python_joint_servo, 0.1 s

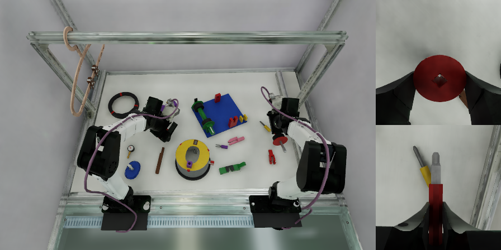R joints -9 84 46 -16 -2 -18, 334 -362 70, 58 -5 -81, 12 -98 14, 18. L joints -20 96 57 -25 12 19, 325 159 49, 32 -34 -89, -69 -73 3, 65. Camera -167 16 969, 51 3 -86, -1 -100 -4
right.servo_j([-0.153, 1.465, 0.795, -0.277, -0.034, -0.306])
right.gripper.move(0.018)
left.servo_j([-0.353, 1.679, 1.001, -0.438, 0.202, 0.335])
left.gripper.move(0.065)

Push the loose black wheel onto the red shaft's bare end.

right.servo_j([0.076, 1.453, 0.927, -0.262, 0.018, -0.484])
right.gripper.move(0.004)
left.servo_j([-0.304, 1.596, 1.000, -0.503, 0.262, 0.133])
left.gripper.move(0.051)
